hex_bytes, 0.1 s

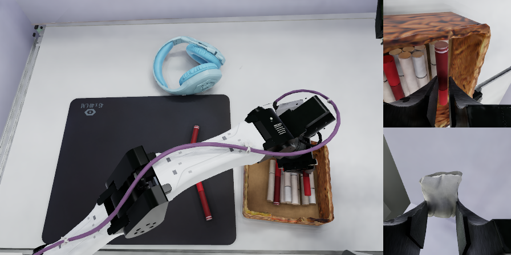R 299 319 401, -1 -37 93, 7 92 37, 37. L 237 677 227, 51 84 16, 86 -51 -7, 13. Camera 737, -4 89 45, 100 4 0

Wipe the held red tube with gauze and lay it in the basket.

800800800800800800FFF8117F97FE7F47FB7FDFFF
